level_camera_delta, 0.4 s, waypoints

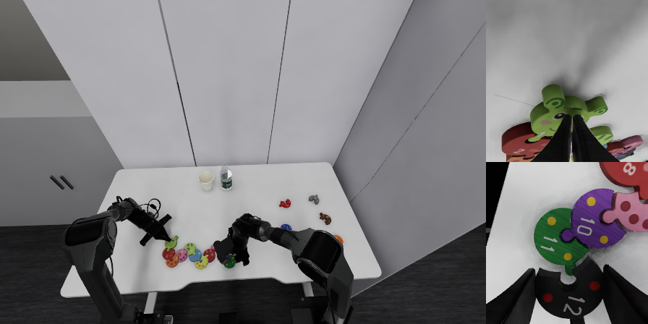R -20 835 302, -15 99 -6, -43 -1 90, 49. L -302 854 369, 52 84 -16, 65 -27 71, 0. Camera 880, 1 72 69, 100 -1 0

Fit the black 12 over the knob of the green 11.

R501507501499501499489 L499504498501500502500
